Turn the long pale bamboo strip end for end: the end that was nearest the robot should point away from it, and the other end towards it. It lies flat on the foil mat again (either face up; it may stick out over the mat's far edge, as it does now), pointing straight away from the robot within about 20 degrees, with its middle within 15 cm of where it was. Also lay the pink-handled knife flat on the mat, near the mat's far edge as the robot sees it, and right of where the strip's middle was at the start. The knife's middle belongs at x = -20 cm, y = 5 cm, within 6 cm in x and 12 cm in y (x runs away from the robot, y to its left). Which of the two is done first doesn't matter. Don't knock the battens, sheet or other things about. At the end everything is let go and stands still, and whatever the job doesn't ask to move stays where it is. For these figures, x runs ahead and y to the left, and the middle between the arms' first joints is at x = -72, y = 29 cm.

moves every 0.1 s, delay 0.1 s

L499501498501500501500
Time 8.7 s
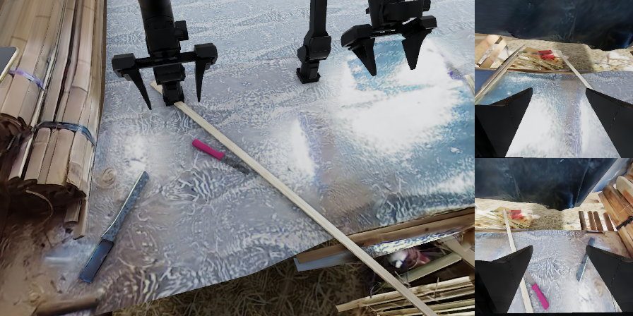C552 R472603362518566427403499475086 L583603389517566427403500477087

L495506493502499503500
L488511487504498507500
L482517482507497510500
L477523477509496511500
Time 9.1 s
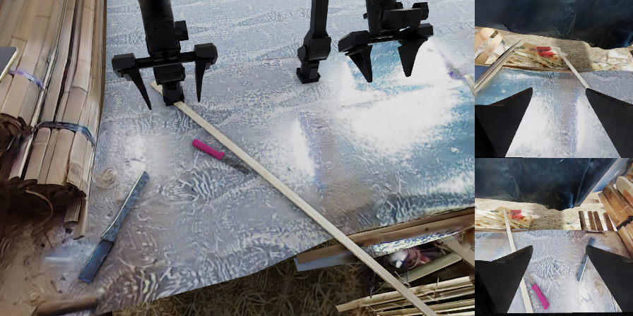C552 R472603362518566427403499475086 L580607385514571431403495475087

L470528474511495512500
L464534473513493512500
L458539474514492512500
L454543477515491510500
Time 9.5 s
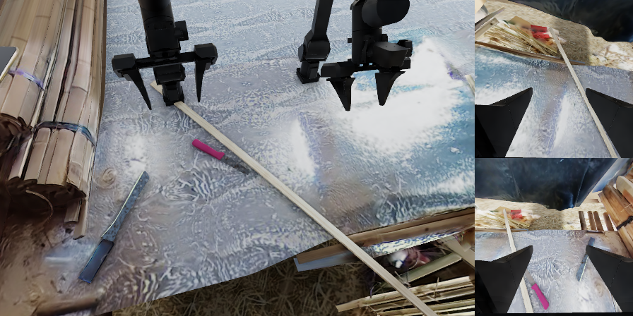C552 R472603362518566427403499475086 L569617377508581442407486467087

L450546480515490508500
L447548485515489505500
L448549490514489503500
L449549496513490501500
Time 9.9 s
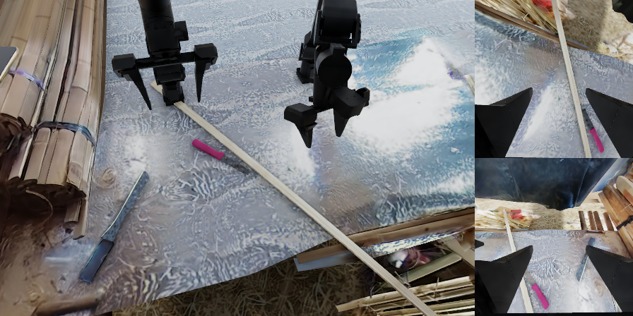C552 R472603362518566427403499475086 L547639369507593464415487449087

L452547500512490500500
L457544504510491498500
L464538506508492497500
L470531507506493497500
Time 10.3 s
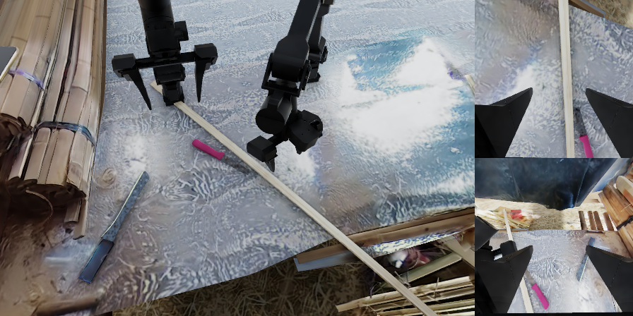C552 R472603362518566427403499475086 L529657370514597480422498437087

L478522506504495497500
L487513504502497498500
L495505501
hold
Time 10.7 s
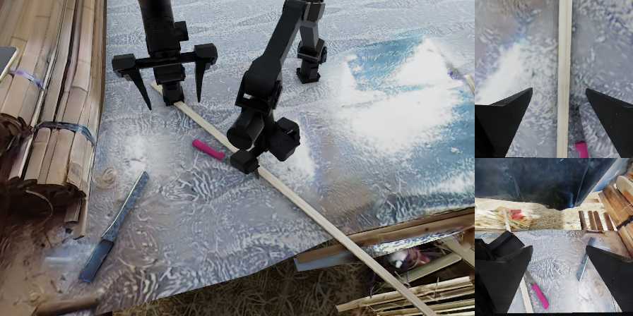C552 R472603362518566427403499475086 L521665373519597486427504432087

hold
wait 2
L499501498500500500462
L497501498500500500462
L498503498500500500477
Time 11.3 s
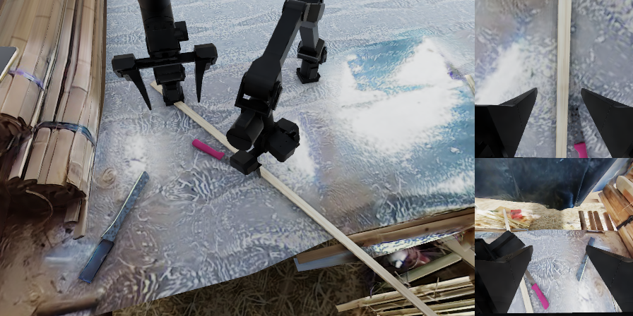C552 R472603362518566427403499475086 L521666372519597486427504432060

L498502498
L498502498500501500507
L498503497
L498503497
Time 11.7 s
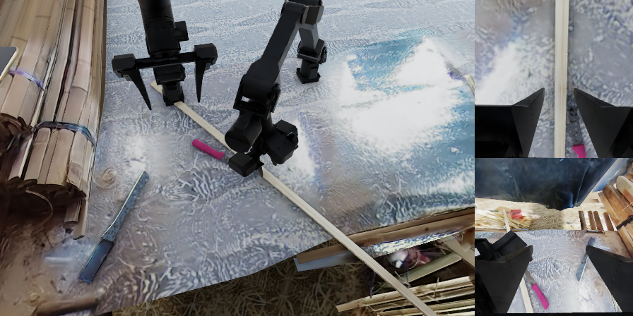C552 R472603362518566427403499475086 L520667371519597486426504432047

L498502497
L498502498
L497503498
L497503498
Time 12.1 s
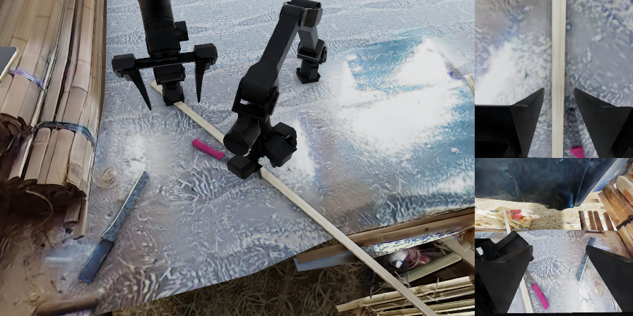C552 R472603362518566427403499475086 L519668370519597486426504433048

L498502498
L499502499
L499504499
L501504499
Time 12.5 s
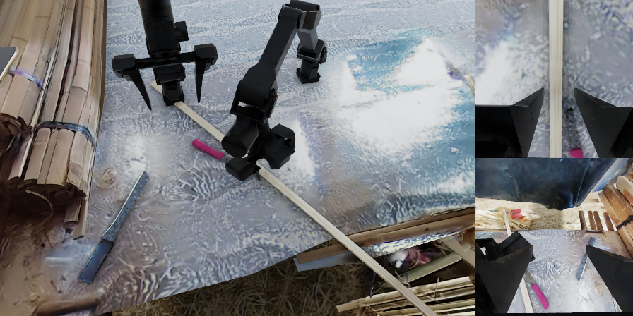C552 R472603362518566427403499475086 L519669370519597486426504433048

L501505500
L500505501
L500505500
L500505500
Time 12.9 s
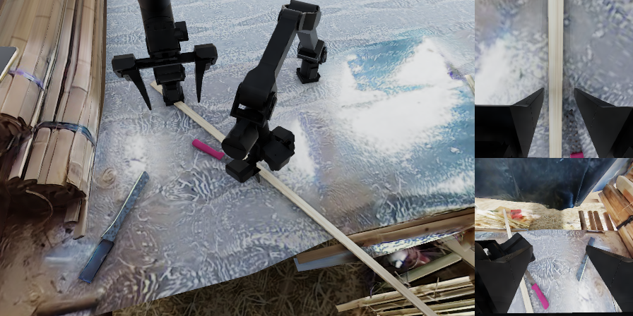C552 R472603362518566427403499475086 L519670370519597486426504433048

L500504500
L500505501
L501505500
L501505500
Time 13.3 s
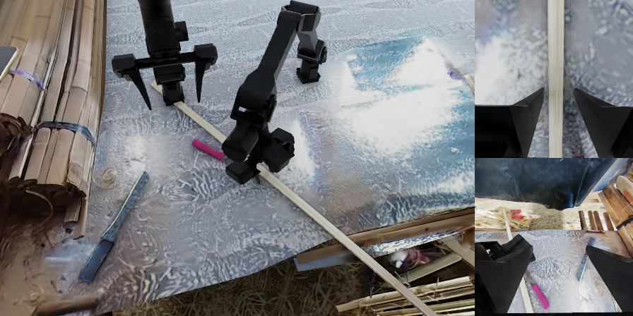C552 R472603362518566427403499475086 L519672370519597486426504433048

L500505501
L500500500
L500500500
hold
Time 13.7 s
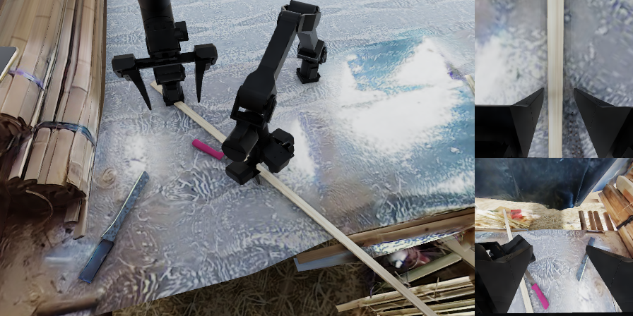C552 R472603362518566427403499475086 L519672370518597485426504433048

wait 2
L501499500
L500496500
L500497500500500500460
L499499500499500500460
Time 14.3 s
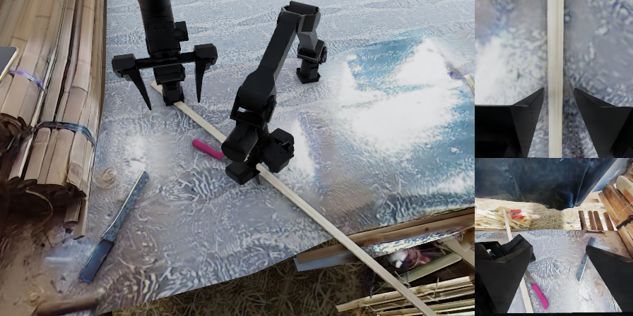C552 R472603362518566427403499475086 L519672370519597486426505433048

L499499500499500500467
L500499500500500500482
L500500500500500500483
L499500500500500500483
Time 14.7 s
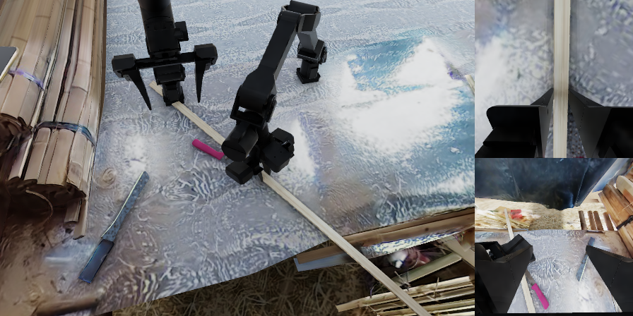C552 R472603362518566427403499475086 L519672370519597485426504433018

L500500500
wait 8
L501500500
L502500499
L503499498
L503499498
L504499497
L503500498
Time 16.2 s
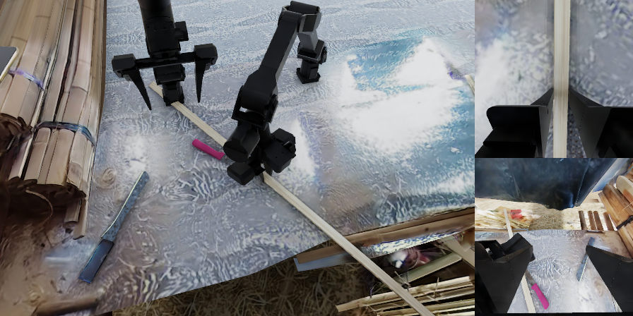C552 R472603362518566427403499475086 L520672369519597485426504432018

L503499498
L503499498
L504499497
L504499497
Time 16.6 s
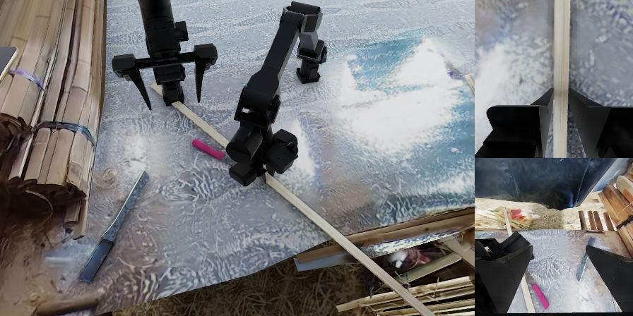C552 R472603362518566427403499475086 L521672368519597485426504432018

L504499498500499500490
L502499499
L502499498
L503500498
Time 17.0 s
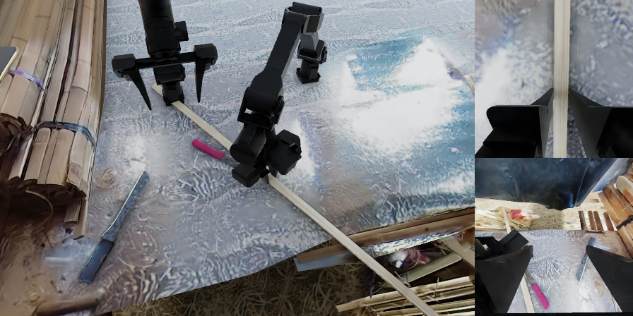C552 R472603362518566427403499475086 L522671367519597486427504432018

L504498497
L504499497
L502500498
L502500498
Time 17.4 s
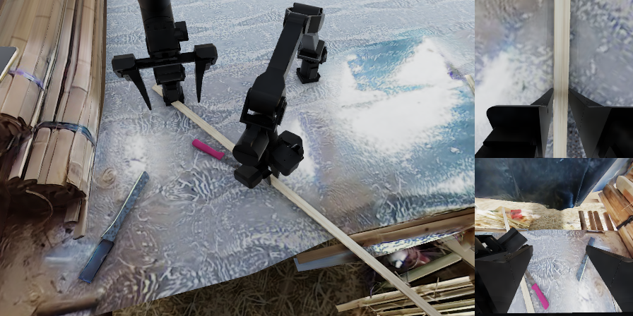C552 R472603362518566427403499475086 L524671366519597486427504432018

L503499498
L503499497
L505499497499499500490
L502499499
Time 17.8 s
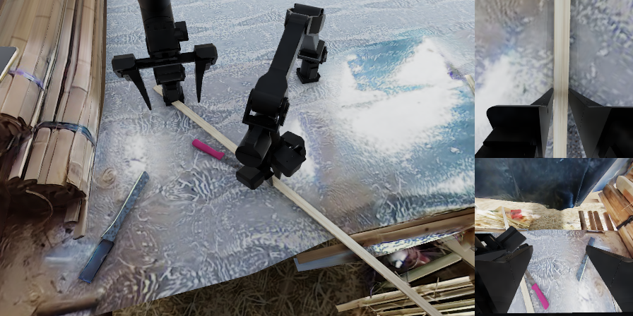C552 R472603362518566427403499475086 L525671366519597486427504432018

L502500499
L504499498
L504499497
L504499497
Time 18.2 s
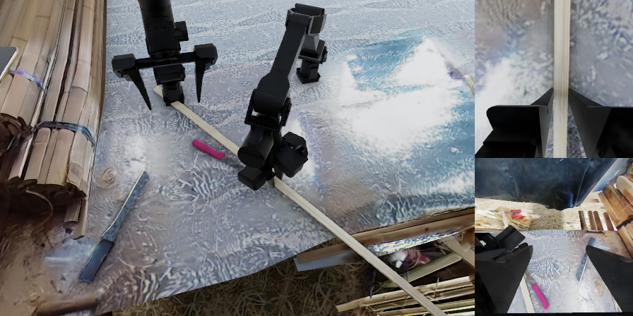C552 R472603362518566427403499475086 L526671365519597485428504431018

L503499498
L503499498
L503500498
L503499497
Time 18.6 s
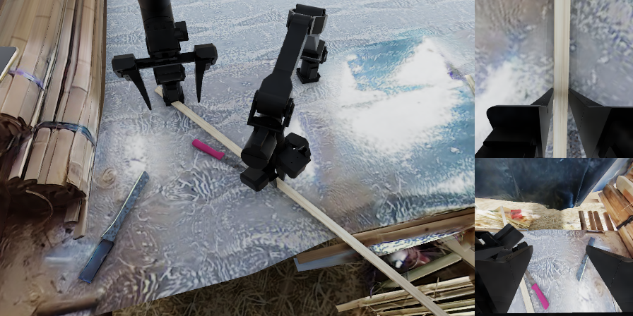C552 R472603362518566427403499475086 L527671364519597485428504431018

L504498497
L503499498
L503500499
L503499498500500499490
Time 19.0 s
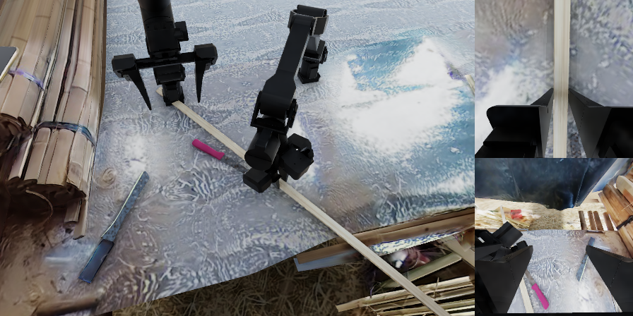C552 R472603362518566427403499475086 L529670363519597485428504431018

L504499498
L503499497
L503499498
L503499498499499500490
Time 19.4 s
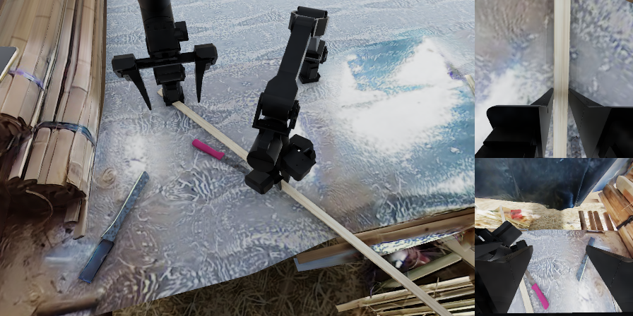C552 R472603362518566427403499475086 L530670362520597485428504431018

L503499498
L503500498
L504499497
L503499498
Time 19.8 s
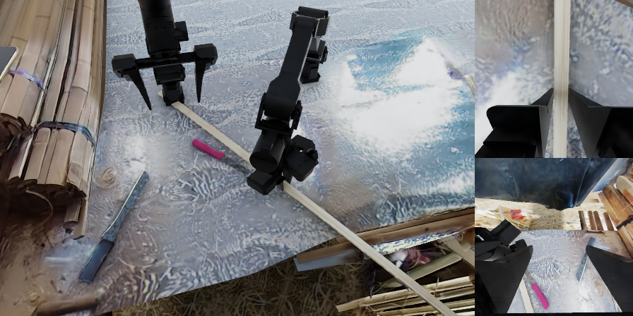C552 R472603362518566427403499475086 L531670362520597485429504430018

L503499498
L503498498
L504499498
L504499497
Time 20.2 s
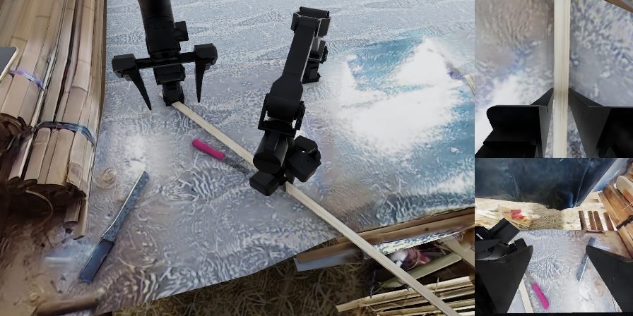C552 R472603362518566427403499475086 L532670361520597485429504430018

L502499498
L503499498
L504499497
L504499497
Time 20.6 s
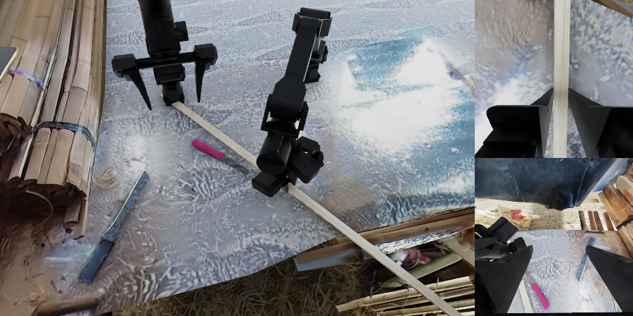C552 R472603362518566427403499475086 L534670360520597485429504430018

L504500498
L502499499
L503499499500499500490
L504500498
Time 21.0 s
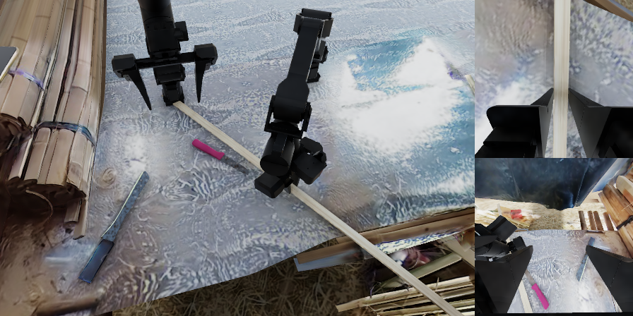C552 R472603362518566427403499475086 L535670359520597485429504430018

L503499497
L504498497
L504499498
L503500498
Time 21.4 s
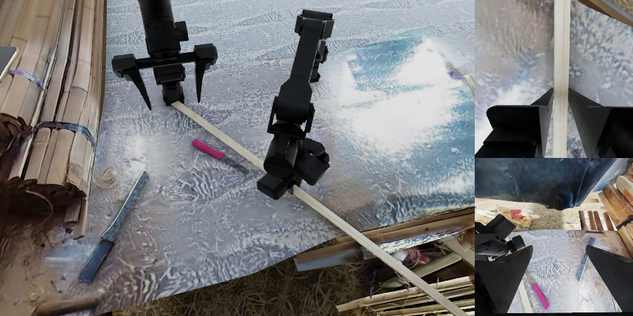C552 R472603362518566427403499475086 L537670358520597485430504429018

L503500498
L504500498
L505499497
L503499498
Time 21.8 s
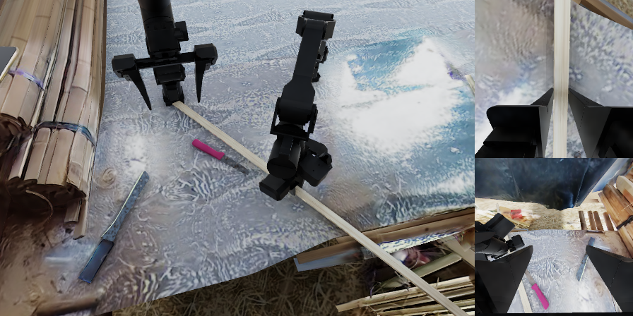C552 R472603362518566427403499475086 L538670358520597485430504429018

L502499498
L503498498500499500490
L504499498
L504500498
